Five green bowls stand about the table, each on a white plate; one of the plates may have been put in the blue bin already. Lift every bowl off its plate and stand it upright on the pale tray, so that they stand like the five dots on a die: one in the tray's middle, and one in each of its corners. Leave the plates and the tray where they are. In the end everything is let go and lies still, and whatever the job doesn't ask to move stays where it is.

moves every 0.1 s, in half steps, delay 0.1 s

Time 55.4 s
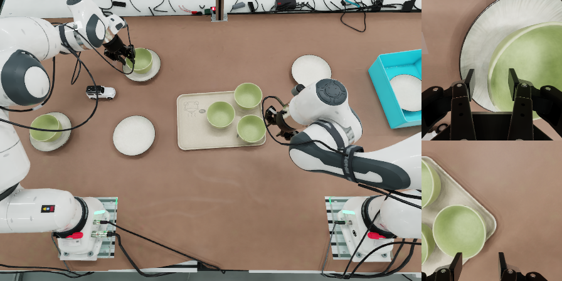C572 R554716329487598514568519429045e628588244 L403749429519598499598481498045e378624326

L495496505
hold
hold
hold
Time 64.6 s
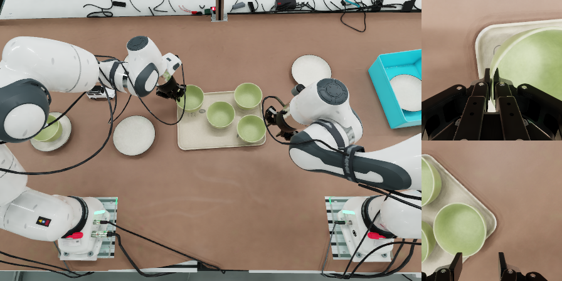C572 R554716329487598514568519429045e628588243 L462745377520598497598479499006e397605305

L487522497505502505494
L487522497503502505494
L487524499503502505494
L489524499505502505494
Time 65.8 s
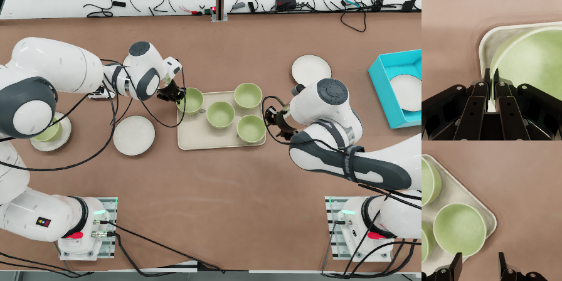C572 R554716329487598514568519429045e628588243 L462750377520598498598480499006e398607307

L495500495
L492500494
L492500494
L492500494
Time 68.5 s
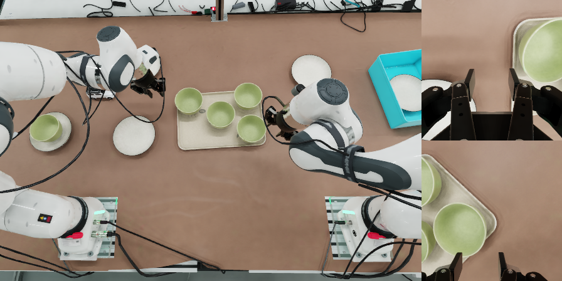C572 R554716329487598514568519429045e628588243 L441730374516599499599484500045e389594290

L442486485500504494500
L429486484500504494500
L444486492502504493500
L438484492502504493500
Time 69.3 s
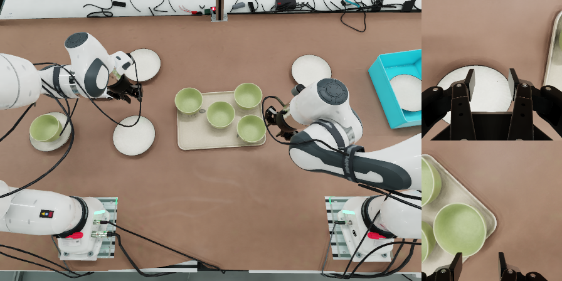C572 R554716329487598514568519429045e628588243 L419731369516599498599484500045e384591282

L435482490502504493500
L425482489502504493500
L442482493502504493500
L440482493502502493500
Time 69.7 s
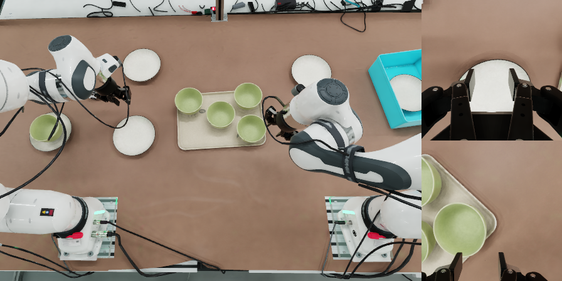C572 R554716329487598514568519429045e628588243 L408731366516599498599484500045e381590278

L438482492504504493500
L425482491504504493500
L441482495504504493500
L439480496502502493500
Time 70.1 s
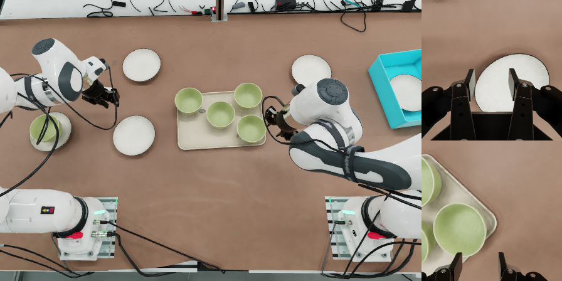C572 R554716329487598514568519429045e628588243 L396731364516599498599484500045e379589275

L436480494502504493500
L426482495505504495500
L442482499505504495500
L435482497505504495500
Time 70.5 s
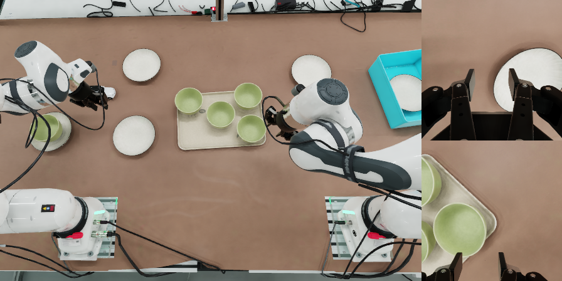C572 R554716329487598514568519429045e628588243 L386731361517599497599483501045e377588273

L431482496505504495500
L418482495505506497500
L435482499505506497500
L431482498503506497500
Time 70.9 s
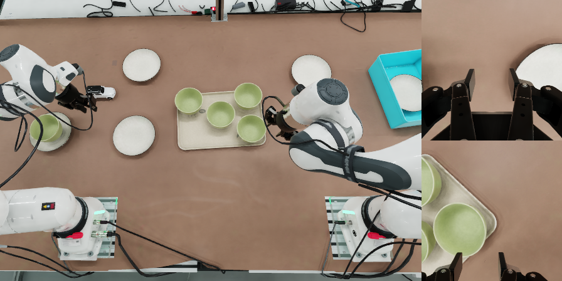C572 R554716329487598514568519429045e628588243 L375731359518598498598482501045e376588271

L426482495503506497500
L412482495504506499500
L429482498504506499500
L425482499504506499500
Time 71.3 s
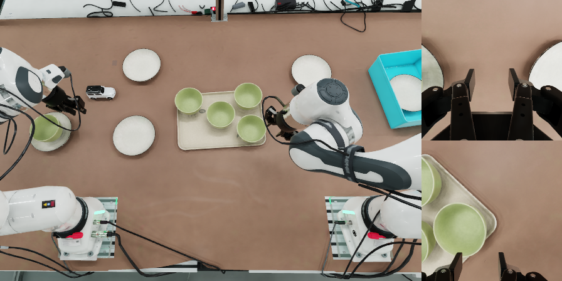C572 R554716329487598514568519429045e628588243 L364731357518598498598482501045e374588271

L423482500504506499500
L411482499504506499500
L426480503504506499500
L421480505504506499500
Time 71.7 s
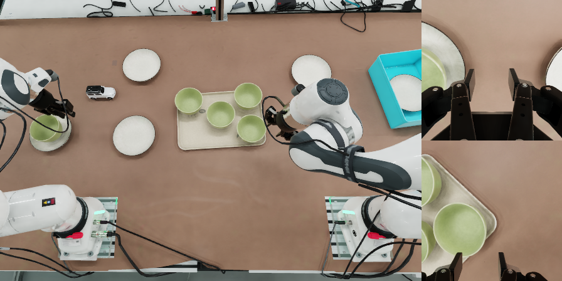C572 R554716329487598514568519429045e628588243 L353731353518598498598482502045e372588270

L415480508504506499500
L405480507504508499500
L420482511504506499500
L416486510504506499500
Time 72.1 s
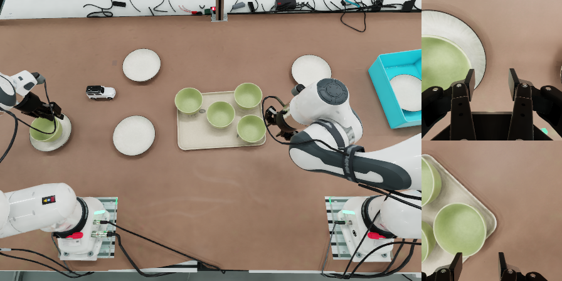C572 R554716329487598514568519429045e628588243 L343730351518598498598482502045e370588269

L409492510502506499500
L397494509502508499500
L412498513500508500500
L408504512500508500500
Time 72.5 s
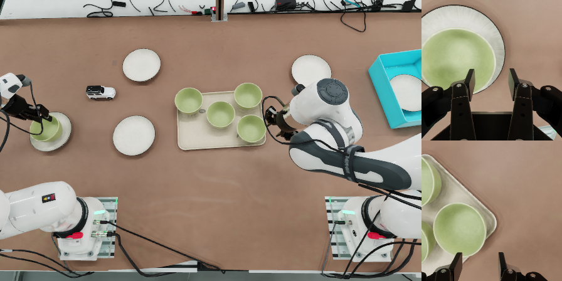C572 R554716329487598514568519429045e628588243 L332729348519598500598481501045e368588269

L404510511500506500500
L399514511500506500500
L408512512500506500500
L421520515500506500500
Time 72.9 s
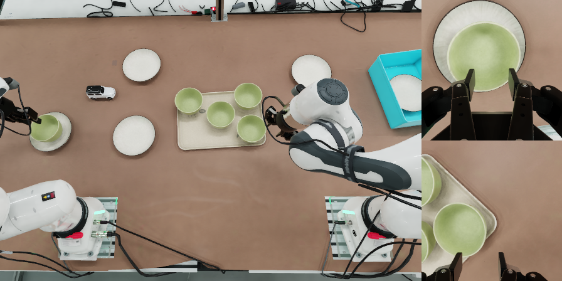C572 R554716329487598514568519429045e628588243 L322729346518598500598482501045e366589272

L437526519499508498500
L447530520499508498500
L452530521499506498500
L455526525
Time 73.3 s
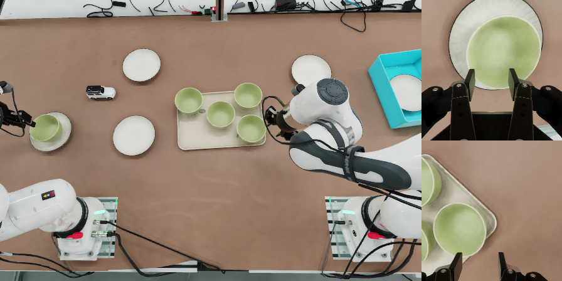C572 R554716329487598514568519429045e628588243 L315733344518598498598482501045e363590276

L458522528
L460518529506504498500
L460518529506504498500
L460518527506504500500
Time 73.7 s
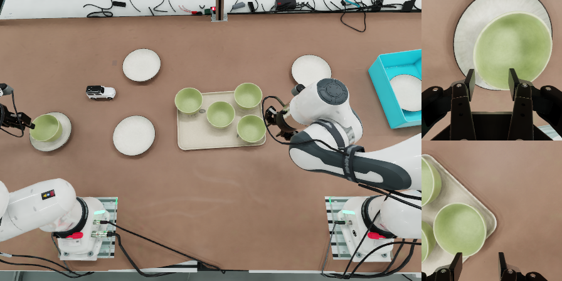C572 R554716329487598514568519429045e628588243 L313735343519598497598481501045e361591280

L462516529506504500500
L465514530506504500500
L469510531506504500500
L470508533506502500500
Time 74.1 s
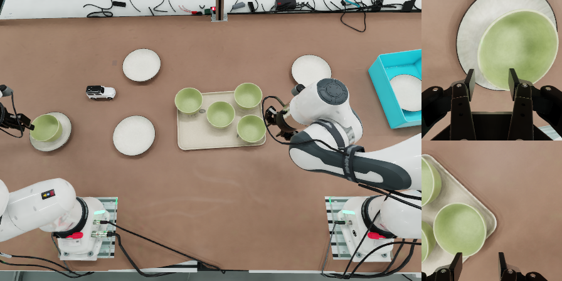C572 R554716329487598514568519429045e628588243 L312737343519598496598481500045e360592281

L471506533508502500500
L471506533508502500500
L474508526504504501500
L482508517
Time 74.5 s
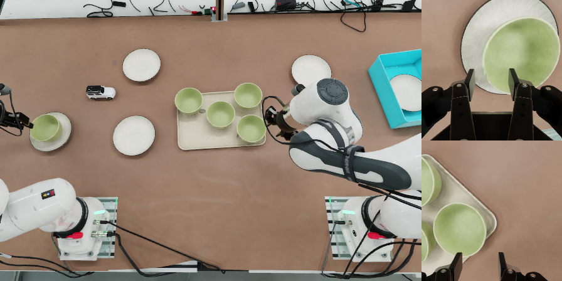C572 R554716329487598514568519429045e628588243 L309737345519598499598481500045e360592282

L492506510
L500502506
L505498503
L506494500
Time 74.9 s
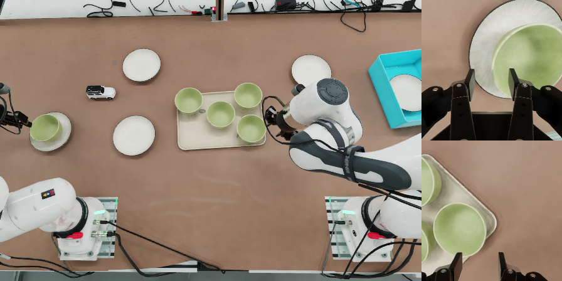C572 R554716329487598514568519429045e628588243 L307738347519598498598481498045e358594285

L506494498
L505494497
L505494497
L503494497
L503494497
L503494497
L505494497
L505494497
L505496497
L505498495
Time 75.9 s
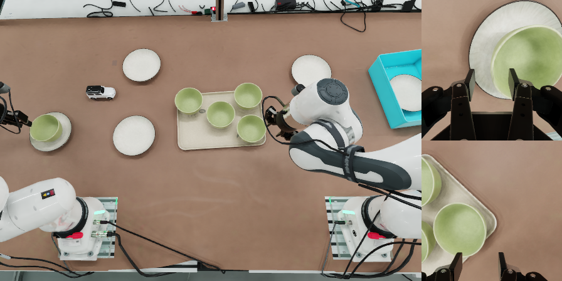C572 R554716329486598514568519429045e628588243 L307738348519598499598481498045e358594285

L505500495
L505500495
L503500497
hold
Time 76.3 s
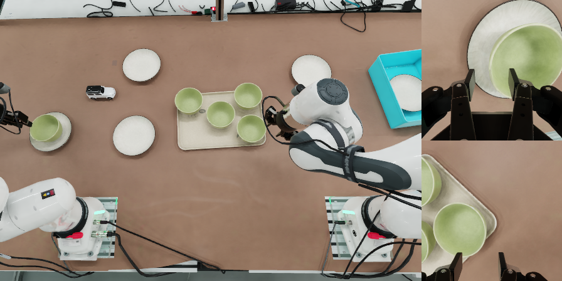C572 R554716329486598514568519429045e628588243 L308738347519598499598481498045e359593284

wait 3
L502518499
L504532501
L504542501
L502548501
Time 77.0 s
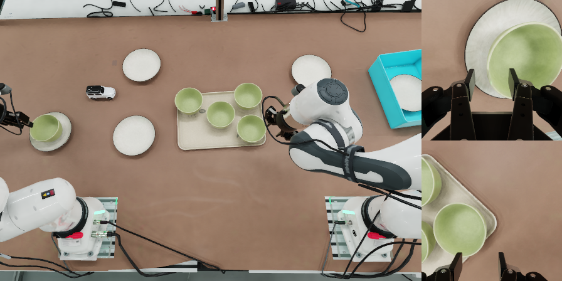C572 R554716329486598514568519429045e628588243 L309738347519598499598481498045e359593285

L499550502
L495548503
L493544504
L493542504
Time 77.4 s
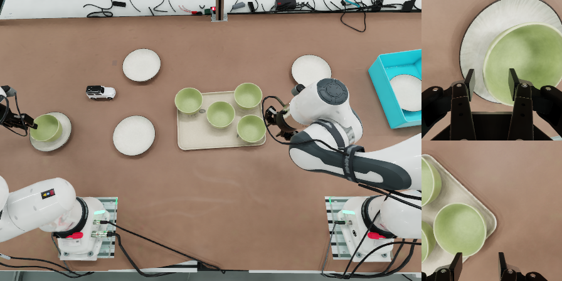C572 R554716329486598514568519429045e628588243 L311742346519598499598481499045e358594286

L493540504
L493540504
L493534504
L493528504
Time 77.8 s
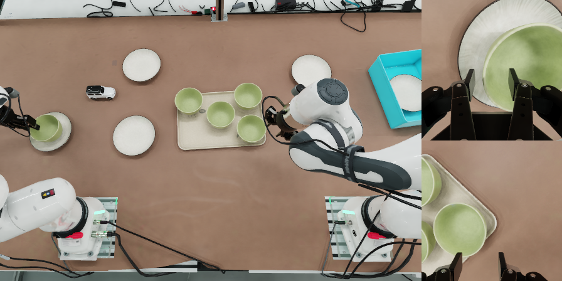C572 R554716329486598514568519429045e628588243 L311745346519598499598481500045e358595288

L491524505
L491520505
L491520505
L491520505
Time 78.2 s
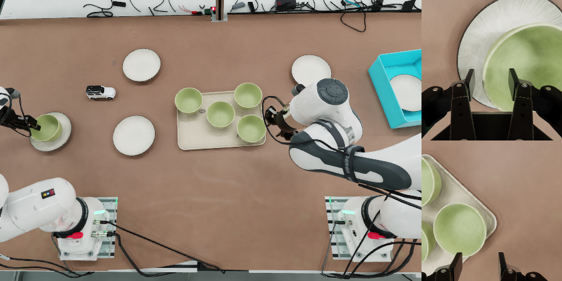C572 R554716329486598514568519429045e628588243 L311746346519598499598481499045e357596289

L491518505
L491514505
L491508506
L494502508
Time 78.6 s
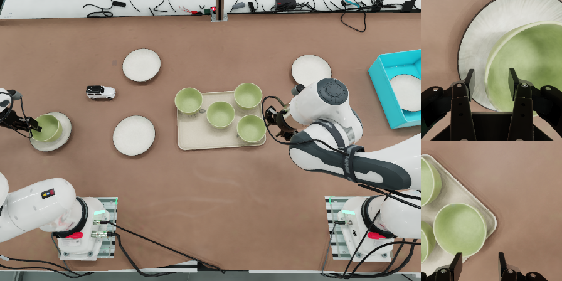C572 R554716329486598514568519429045e628588243 L311748346519598499598481498045e357596291

L496498507
L499496504
L502496499
L503498497
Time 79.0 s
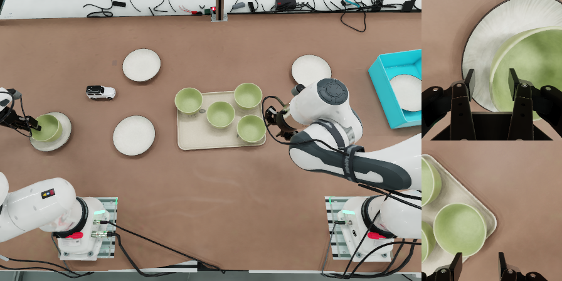C572 R554716329486598514568519429045e628588243 L310749347518598499598482498045e356597292

L503498497
L503498497
L503498497
L503498497
L503498497
L503498497
L503498497
L502498499
L502498499
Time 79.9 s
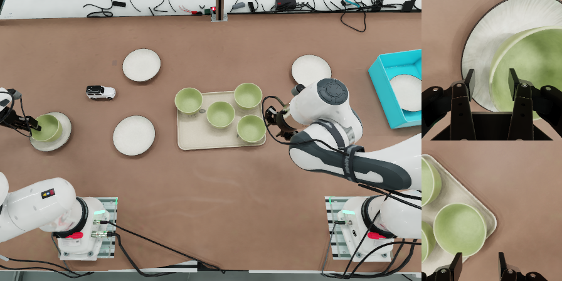C572 R554716329486598514568519429045e628588243 L310749347519598498598481498045e356597292

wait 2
L502498499502500499460
L502498499502500499460
L502498499502500499460
L501498498500500500470
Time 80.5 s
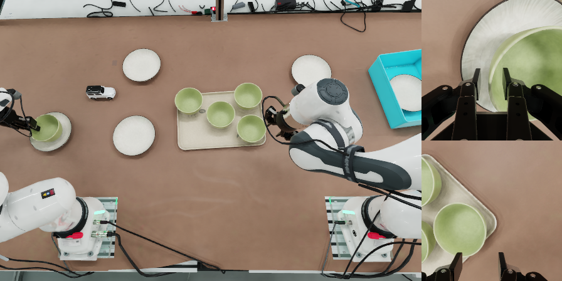C572 R554716329486598514568519429045e628588243 L310749347519598499598481498023e356597292

L502498499500500500485
L502498499500500500494
L502498499500500500494
L502498499500500500494
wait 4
L501482498
L501468498
L501440498
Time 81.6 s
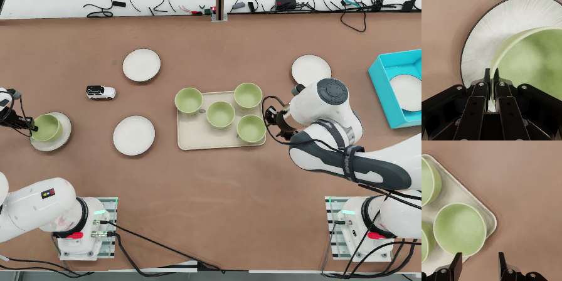C572 R554716329486598514568519429045e628588243 L310748347519598499598481498006e356597291

L501414498
L517392493
L530378490
L544388488499496504494
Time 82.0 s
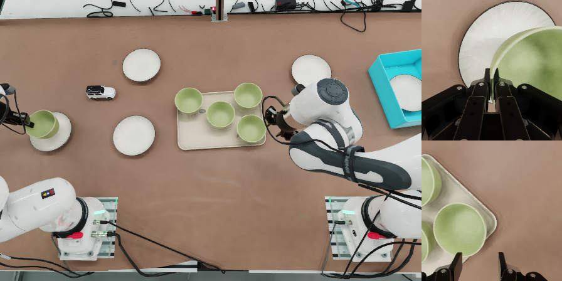C572 R554716329486598514568519429045e628588243 L311738348521598499598479497006e359593284

L554402485499496504494
L542438487499496504494
L524468489499496504494
L508488492497496505494
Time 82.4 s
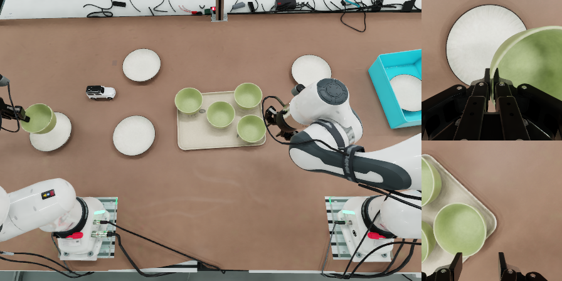C572 R554716329486598514568519429045e628588243 L318725347521598501598479496006e365589272

L498500494495496505494
L495502497495496505494
L494500500495496505494
L494498502
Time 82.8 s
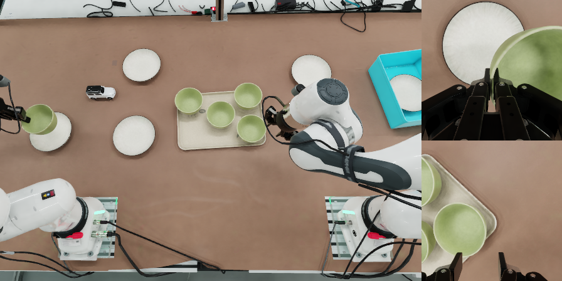C572 R554716329486598514568519429045e628588243 L319724346520598500598480497006e366588270

L494498502
L492498502
L492498502
L493498504
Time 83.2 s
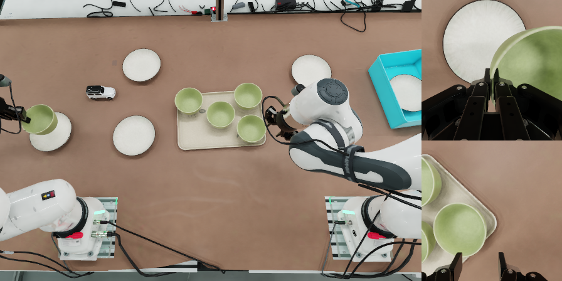C572 R554716329487598514568519429045e628588243 L319724346519598498598481498006e366588270

L495498505
L497498505
L499498504
hold
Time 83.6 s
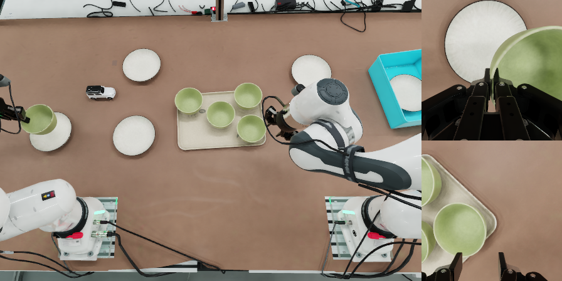C572 R554716329487598514568519429045e628588243 L319724346518598499598481498006e366588270

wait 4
L522500498
L543500499
L573500495
L595500491
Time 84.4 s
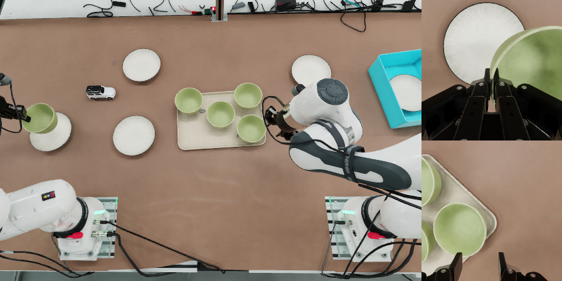C572 R554716329487598514568519429045e628588243 L321724347518598499598482499006e366588269

L602500485
L603498483
L604498478
L604498478
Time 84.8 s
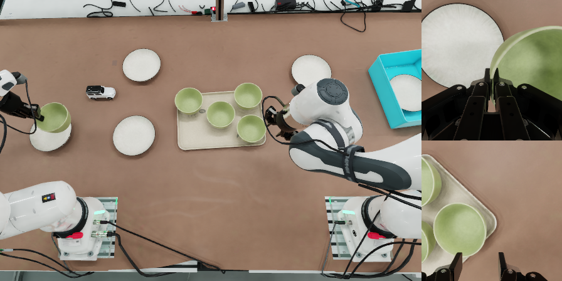C572 R554716329487598514568519429045e628588243 L334724348519598498598481498006e370587265

L584498482
L585500483
L587500485
L598500486
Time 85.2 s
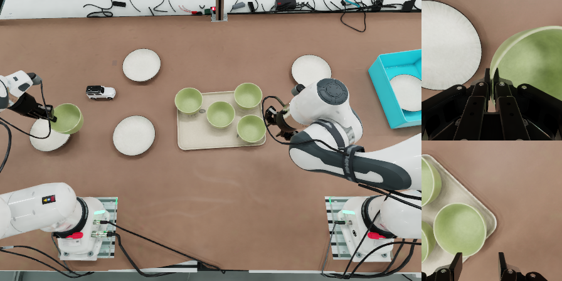C572 R554716329487598514568519429045e628588243 L347724346518598497598482498006e373587260

L584500488505498497494
L588498487505496497494
L591498486505496497494
L602498485505496497494
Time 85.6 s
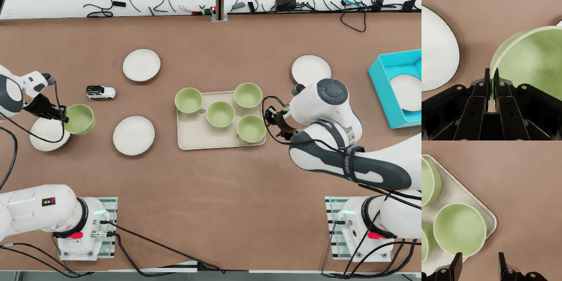C572 R554716329487598514568519429045e628588243 L359724345517598497598483497006e375587256

L586498487505496497494
L588500487505496497494
L588500487503496497494
L598500486
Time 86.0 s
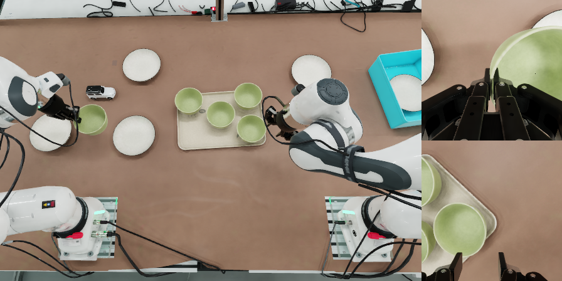C572 R554716329487598514568519429045e628588243 L371724345518598497598482497006e377587252

L582500488
L584498488
L586498487505496497494
L596500487505496497494
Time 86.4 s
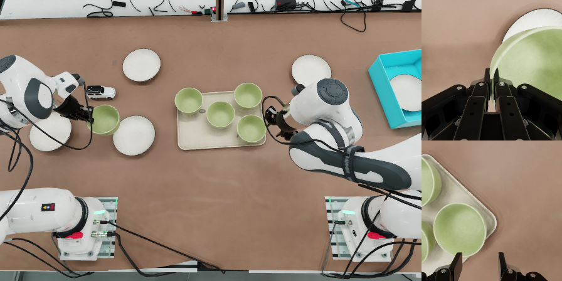C572 R554716329487598514568519429045e628588243 L384724344517598497598483497006e378587251

L579500487503498497494
L581500486
L581500486
L592500488503496497494
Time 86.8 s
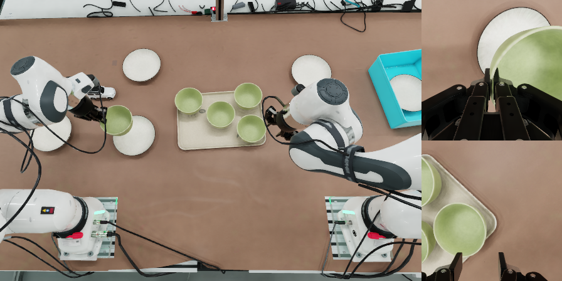C572 R554716329487598514568519429045e628588243 L396724343517598497598483497006e379587250

L578500489503496497494
L580500491503496497494
L583500492503496495494
L594500493501496496494
